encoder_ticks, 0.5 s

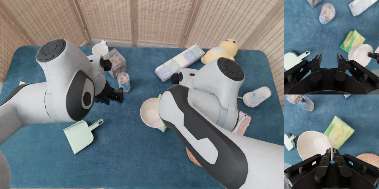R joints 21 -4 -9 -142 21 137 -58, 449 -111 176, -4 26 -97, 16 -95 -26, 5. L joints -3 -7 -10 -140 -23 135 -45, 462 106 208, 2 -26 -96, 6 -96 26, 43. Camera 246 -8 838, 37 1 -93, 7 -100 1
2291,2000,1947,434,2289,3606,1391,5,2015,1968,1939,451,1787,3586,1538,43

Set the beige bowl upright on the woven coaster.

2230,1932,1884,373,2215,3553,1236,0,2015,1962,1939,444,1795,3588,1533,43
